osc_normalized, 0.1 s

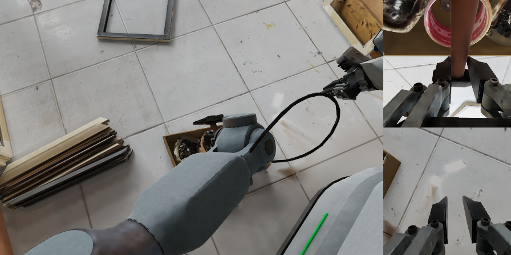R 184 -368 182, 42 -2 -91, -5 -100 0, 19. L 348 -122 107, 34 -29 -90, 65 76 0, 19. Camera 219 147 864, 23 -30 -93, -78 -62 0

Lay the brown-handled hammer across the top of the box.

[0.000, 0.000, 0.000, 0.000, 0.000, 0.000, 0.60, -0.001, -0.002, -0.020, 0.000, 0.000, 0.000, 1.00]
